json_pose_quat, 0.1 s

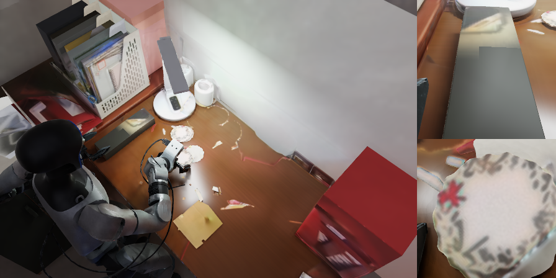R 356 -2 12, 69 10 -71, 14 -99 -1, 82. L 183 228 82, 99 -3 -14, -2 -100 1, 81. Camera -19 -541 1154, 38 39 -84, 71 -70 0
{"right": {"position": [0.356, -0.002, 0.012], "rotation": [0.031, -0.923, -0.061, -0.378], "gripper": 0.082}, "left": {"position": [0.183, 0.228, 0.082], "rotation": [0.011, 0.755, -0.006, 0.655], "gripper": 0.081}}

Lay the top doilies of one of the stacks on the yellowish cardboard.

{"right": {"position": [0.356, -0.004, 0.002], "rotation": [0.030, -0.923, -0.063, -0.379]}, "left": {"gripper": 0.082}}
